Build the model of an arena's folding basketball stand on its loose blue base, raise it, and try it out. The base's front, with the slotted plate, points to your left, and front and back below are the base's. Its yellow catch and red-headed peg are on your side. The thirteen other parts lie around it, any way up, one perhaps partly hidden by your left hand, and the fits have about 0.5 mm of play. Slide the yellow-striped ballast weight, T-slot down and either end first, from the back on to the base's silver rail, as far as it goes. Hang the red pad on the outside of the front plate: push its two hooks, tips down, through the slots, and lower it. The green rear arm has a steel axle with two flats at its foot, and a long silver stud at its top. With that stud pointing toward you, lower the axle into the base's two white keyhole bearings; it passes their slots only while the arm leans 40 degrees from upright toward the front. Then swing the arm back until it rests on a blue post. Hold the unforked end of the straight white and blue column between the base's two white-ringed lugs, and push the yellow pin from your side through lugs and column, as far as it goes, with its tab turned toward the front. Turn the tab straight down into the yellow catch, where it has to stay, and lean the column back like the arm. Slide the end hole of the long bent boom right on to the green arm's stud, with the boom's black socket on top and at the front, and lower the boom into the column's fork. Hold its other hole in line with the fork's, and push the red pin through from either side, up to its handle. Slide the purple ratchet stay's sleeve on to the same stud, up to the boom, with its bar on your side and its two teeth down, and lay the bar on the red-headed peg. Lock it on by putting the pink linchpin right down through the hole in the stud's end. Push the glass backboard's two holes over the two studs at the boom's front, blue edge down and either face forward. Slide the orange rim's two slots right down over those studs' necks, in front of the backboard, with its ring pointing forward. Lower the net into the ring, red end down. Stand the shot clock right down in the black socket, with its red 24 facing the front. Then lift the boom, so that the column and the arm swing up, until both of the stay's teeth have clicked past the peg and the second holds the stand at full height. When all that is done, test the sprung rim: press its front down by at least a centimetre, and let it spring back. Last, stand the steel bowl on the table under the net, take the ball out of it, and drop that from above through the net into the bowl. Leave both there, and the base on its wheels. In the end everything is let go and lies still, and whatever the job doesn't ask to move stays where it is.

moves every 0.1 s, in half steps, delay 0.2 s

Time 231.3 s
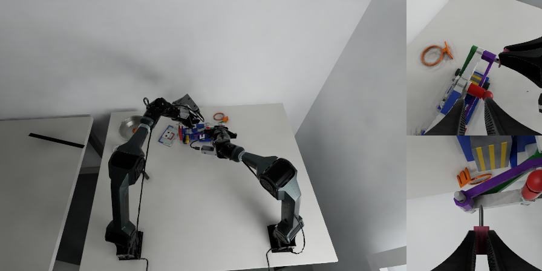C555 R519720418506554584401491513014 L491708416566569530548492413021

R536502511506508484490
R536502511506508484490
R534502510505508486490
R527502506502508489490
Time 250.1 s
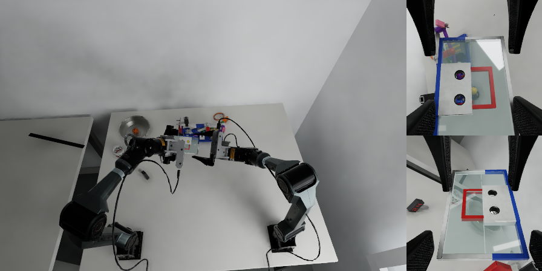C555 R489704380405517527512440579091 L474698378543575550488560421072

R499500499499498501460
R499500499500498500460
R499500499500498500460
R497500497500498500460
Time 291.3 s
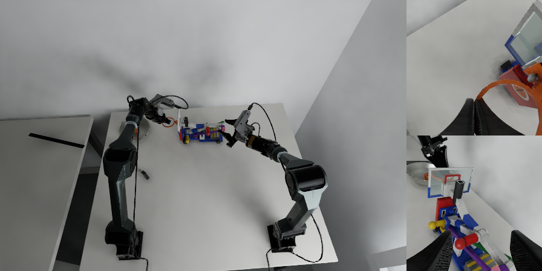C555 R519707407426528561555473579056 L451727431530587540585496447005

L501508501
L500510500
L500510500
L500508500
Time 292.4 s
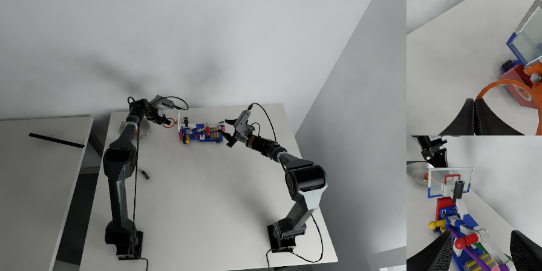C555 R519707407426528561555473579056 L451728431530586540585496447009

hold
hold
hold
L494482492
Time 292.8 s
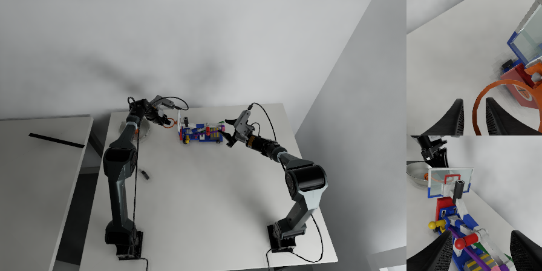C555 R519707407426528561555473579056 L451728431530586540585496447023

L489464482
L466454464499492499500
L448446447500484497500
L413466429498466496500
L391486421498452493500
L374514424498440496500
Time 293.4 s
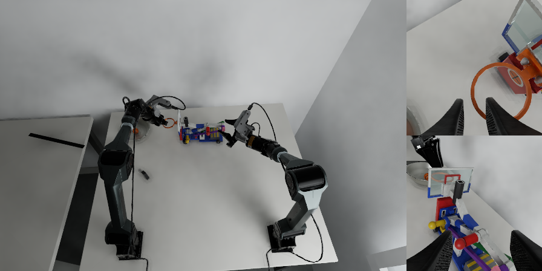C555 R519707407426528561555473579056 L445721423528587542588495452023

L363534433499436501500
L360548441497436506500
L356554445498438509500
L364554447498444509500
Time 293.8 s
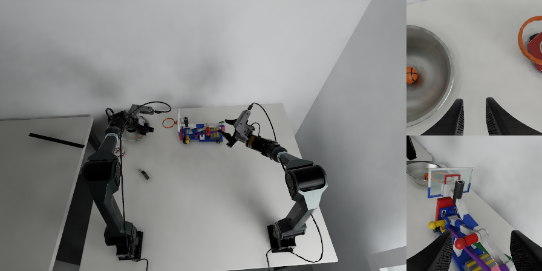C555 R519707407425528561555473579056 L425724411514587547598494483023

L374552448500448508500
L393544452500456508500
L408538455500462508500
L426534463502472507500
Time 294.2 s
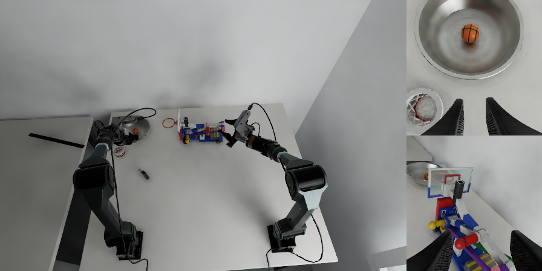C555 R519707407425528561555473579056 L406732402496588548599497513023

L438534471502476507500
L455536487500486506500
L467538500499492504500
L479530505
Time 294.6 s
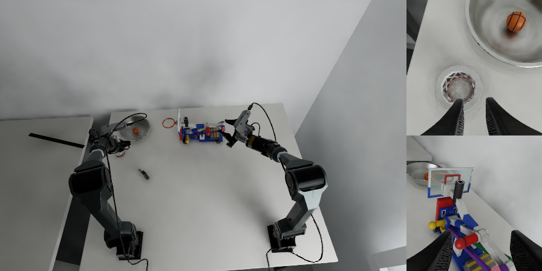C555 R519707407425528561555473579056 L397736397488587548596498526023

L486528504
L489524501
L489522501
L489520501
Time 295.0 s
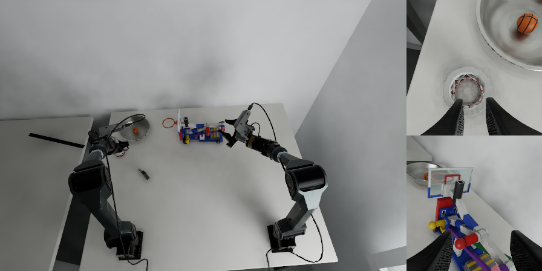C555 R519707407425528561555473579056 L395737397487586549596499529023

L489520501
L492516500
L494508500
L496502502
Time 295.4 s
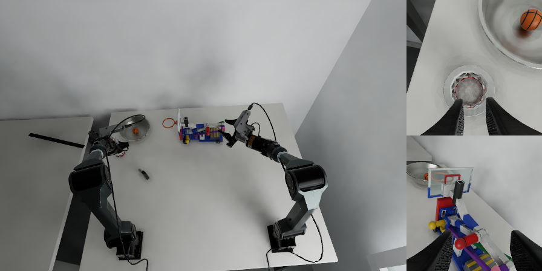C555 R519707407425528561555473579056 L394739397486587547596499529023

hold
hold
hold
hold
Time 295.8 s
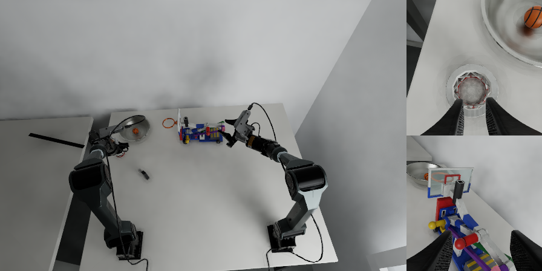C555 R519707407425528561555473579056 L394740397486587547596500529023

L499506504500500500540
L499512507500500500540
L496516510500500500540
L496518510500500500521
L496516513501500501509
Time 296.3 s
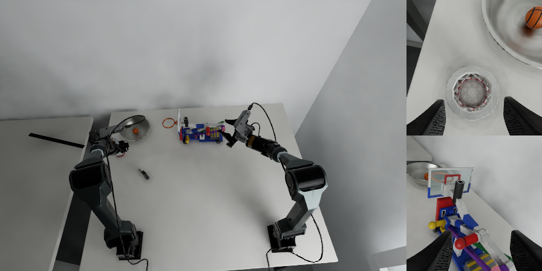C555 R519707407425528561555473579056 L394741398486587547596500529069

L496516513
L495516514
L496516513
L498514511
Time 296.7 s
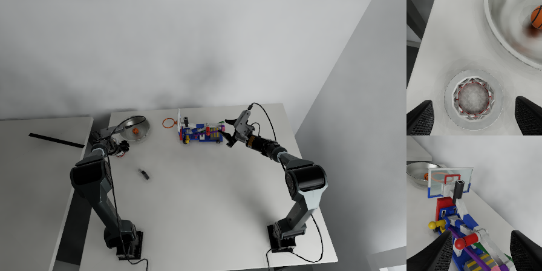C555 R519707407425528561555473579056 L393745400485587547596500529077

L499512510
L498510511
L498510511
L499508510
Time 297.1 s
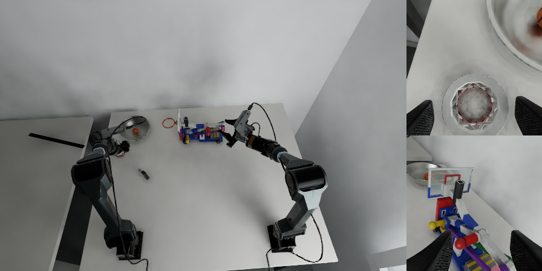C555 R519707407425528561555473579056 L392747401485587547596501529077

L500502506
hold
L501496501
L501496501
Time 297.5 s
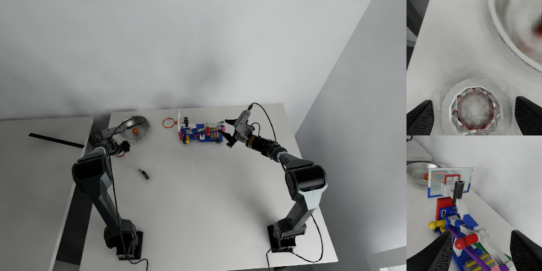C555 R519707407425528561555473579056 L392749402485587547596501529077

L501496501
L501496501
L501496501
hold
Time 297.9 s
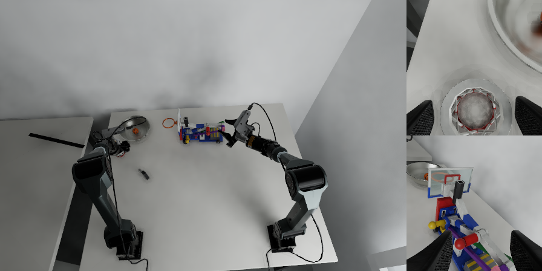C555 R519707407425528561555473579056 L392749402485587547596501529077

hold
hold
hold
L500498500500500500460
L500498500500500500460
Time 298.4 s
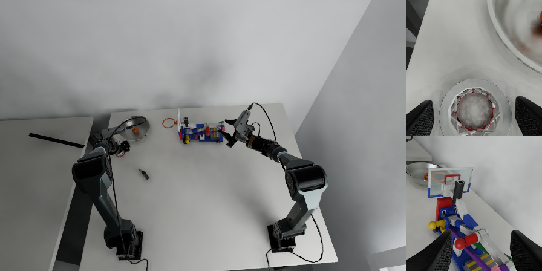C555 R519707407425528561555473579056 L392749402485587547596501529077

L500498500500500500460
L500498500500500500460
L500498500500500500460
L500498500500500500460
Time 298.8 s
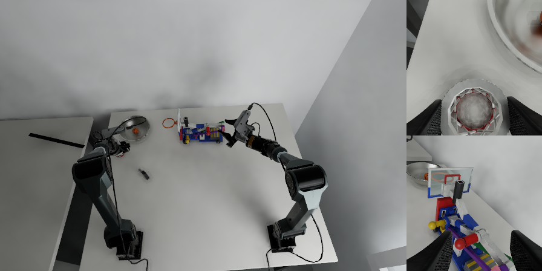C555 R519707407425528561555473579056 L392749402485587547596501529059

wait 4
L503480500
L503460500
L523440504501502496490
L540428509502504491490
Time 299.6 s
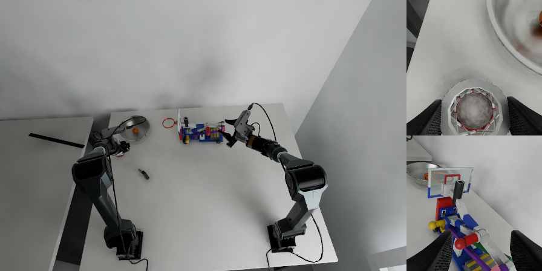C555 R519707407425528561555473579056 L392747402486587547596500529059

L573418512502510486490
L596412514502514480490
L614410522502524480490
L622412529500532482490
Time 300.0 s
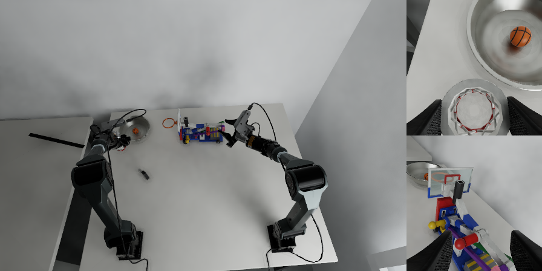C555 R519707407425528561555473579056 L400733405492587549597494526059

L627424542501542487490
L631434551501548493490
L633448558501554501490
L635468562499558507490
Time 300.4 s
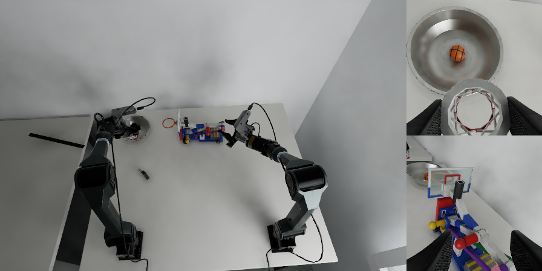C555 R519707407425528561555473579056 L419717412508585552599487505059

L594492539496540504490
L552504517496522502490
L518512500496508499490
L506510500
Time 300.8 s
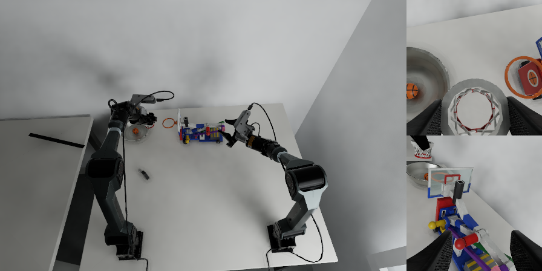C555 R519707407425528561555473579056 L436713420518585549598491480059

L506508500
L506508500
L540498515499516501490
L574488529502530504490
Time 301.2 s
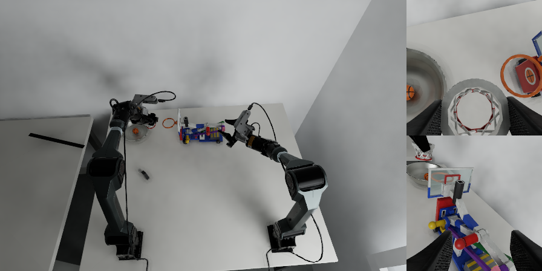C555 R519707407425528561555473579056 L436713420519585548597491479059

L589484532503538508490
L592484524503540508490
L579490514502532507490
L564494509503528506490
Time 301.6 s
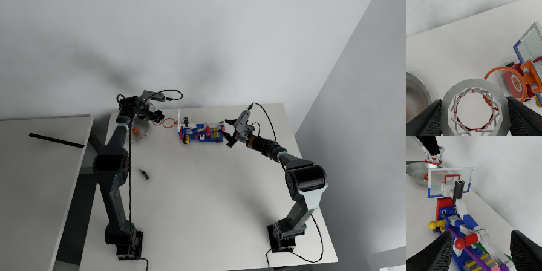C555 R519707407425528561555473579056 L445712425523585546594493465059

L544506505502518504490
L527516503503512503490
L516512501
L508504500
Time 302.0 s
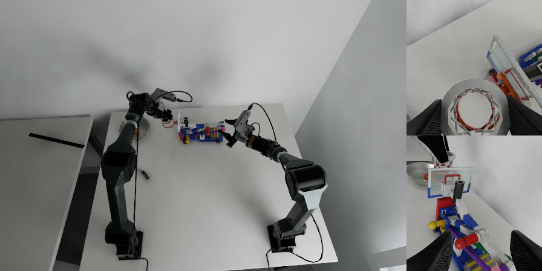C555 R519707407425528561555473579056 L454713427527586543588497452059

L507498501
L506496500
L507494498
L507494498
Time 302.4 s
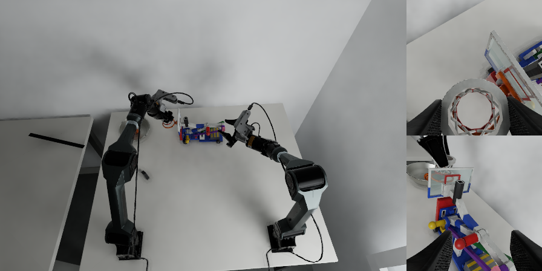C555 R519707407425528561555473579056 L455715427527586543587497451059

L506494500
L503492500
L503492500
L501492499
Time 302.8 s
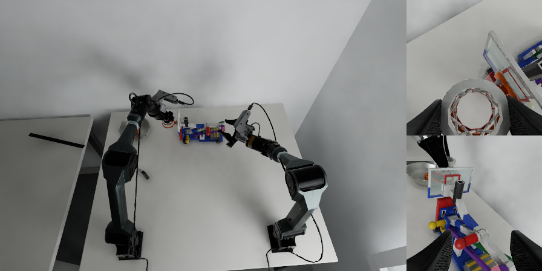C555 R519707407425528561555473579056 L455715427527586543587497451059

L500492500
L500494500
L500496500
hold
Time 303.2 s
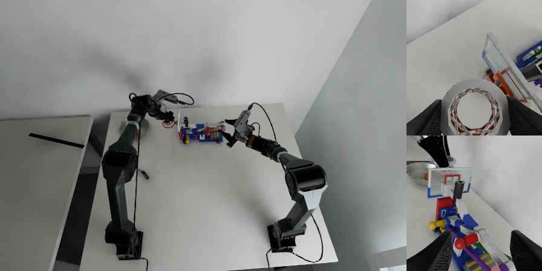C555 R519707407425528561555473579056 L456715427528586543587497451059

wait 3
L500502500
L500506500
L499508499497500500490
L499512499
L500514497
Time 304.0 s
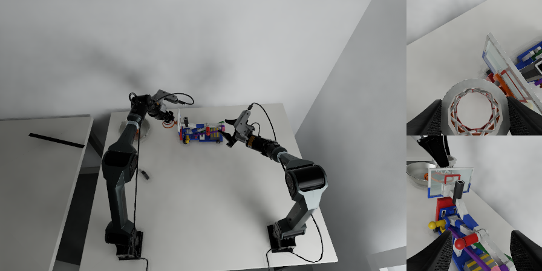C555 R519707407425528561555473579056 L456715427528586544587497451059

L500516497
L499514499
L500510500
L500508500
L500508500
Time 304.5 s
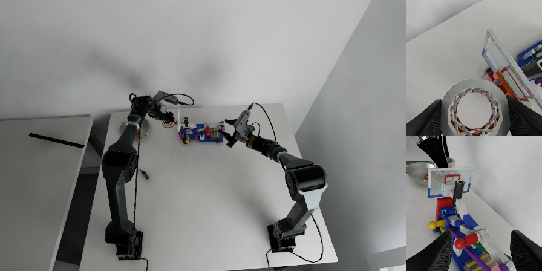C555 R519707407425528561555473579056 L456716426528586543587497451059

L500508500
L500506500
L500504500
L500504500
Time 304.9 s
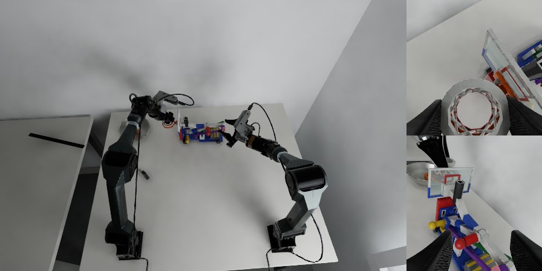C555 R519707407425528561555473579056 L456716426528586543587497451059

L500504500
L500504500
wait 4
L500508500
L500514500
L501518501
L500516503
L500516503
L501516501
L501518501
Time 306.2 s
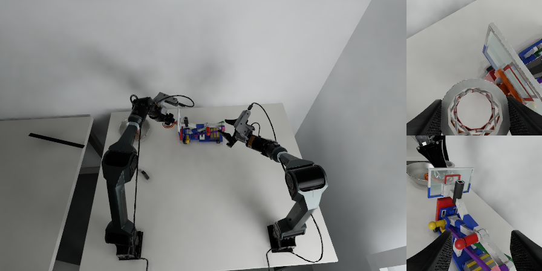C555 R519707407425528561555473579056 L456719426528586543587497451059

L501516501
L501516501
L501516501
L501518501
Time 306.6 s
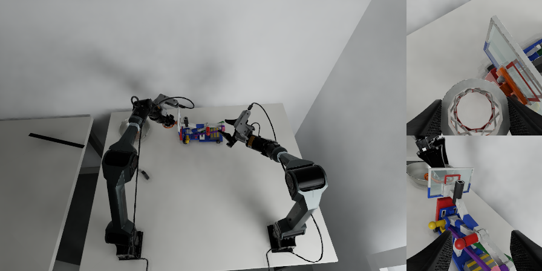C555 R519707407425528561555473579056 L456721426528586543587497451059

L501514501
L501510501
L503504500
hold
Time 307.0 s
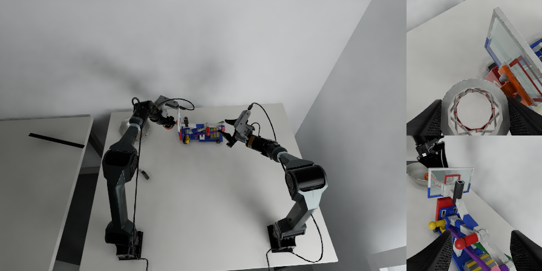C555 R519707407425528561555473579056 L456724426528586543587497451059

hold
hold
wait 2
L500500500499500501514
L499498501500500500508
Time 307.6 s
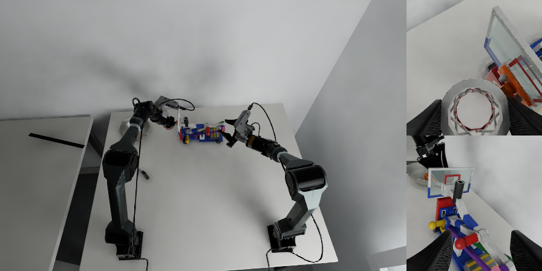C555 R519707407425528561555473579056 L456724426528586543587497451059

L499498501500500500506
hold
hold
hold
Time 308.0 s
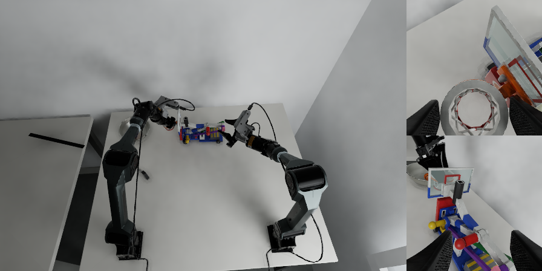C555 R519707407425528561555473579056 L456724426528586543587497450067

hold
hold
hold
hold
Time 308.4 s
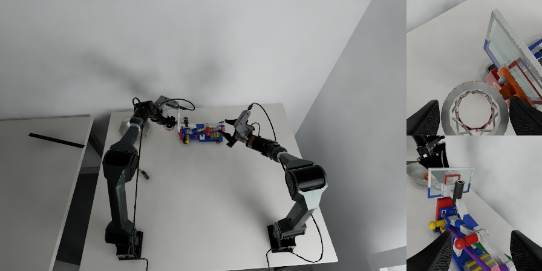C555 R519707407425528561555473579056 L456724426528586543587497450067

L492484490
L488466481
L484468458498508511500
L481472443500516521500
L479502427498530536500
L483528420495540547500
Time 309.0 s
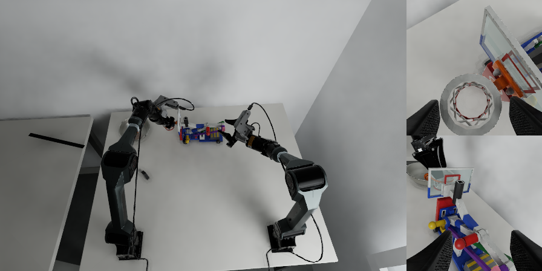C555 R519707407425528561555473579056 L455720422526587541586499448067

L486542414494550551500
L484544416494552554500
L478540420496554553500
L473536425496554553500
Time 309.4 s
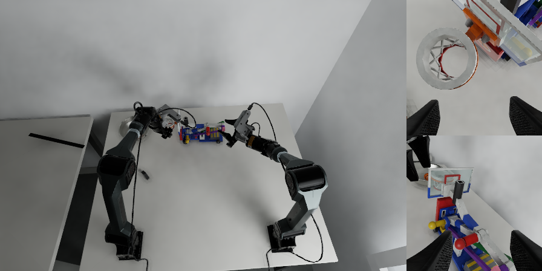C555 R519707407425528561555473579056 L452724410515593534572513432067

L469534427496556553500
L468534425494556551500
L465532428493558550500
L464530430493560550500
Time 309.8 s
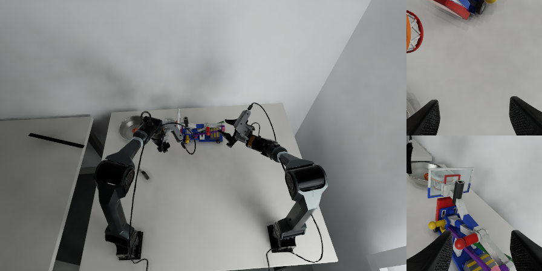C555 R519707407425528561555473579056 L449729397500596528544525414067

L461530433491560551500
L460530434490562550500
L458530436490562550500
L457528437487562550500
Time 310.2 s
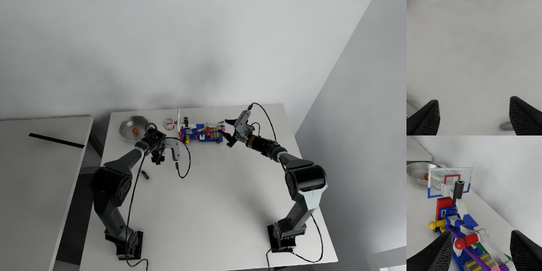C555 R519707407425528561555473579056 L444733384486595528505528404067

L456528439487564550500
L453526439486564552500
L455526443486560549500
L458524448487556547500
